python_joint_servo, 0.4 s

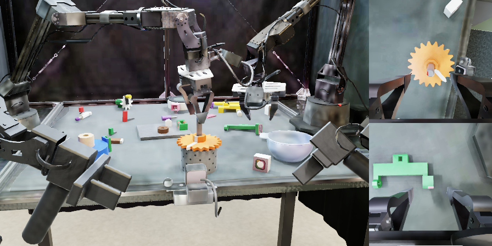R joints 13 -6 43 -10 65 -47, -16 -246 69, 21 -17 -96, -42 -90 6, 54. L joints -27 35 -35 5 84 -35, -225 -19 137, 4 -14 -99, -99 -14 -2, 61. Camera -1022 106 369, 95 -11 -30, -12 -99 0
right.servo_j([0.223, -0.102, 0.751, -0.177, 1.129, -0.821])
right.gripper.move(0.054)
left.servo_j([-0.467, 0.608, -0.607, 0.082, 1.458, -0.616])
left.gripper.move(0.061)

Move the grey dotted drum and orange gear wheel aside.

right.gripper.move(0.053)
left.servo_j([-0.466, 0.592, -0.577, 0.085, 1.413, -0.628])
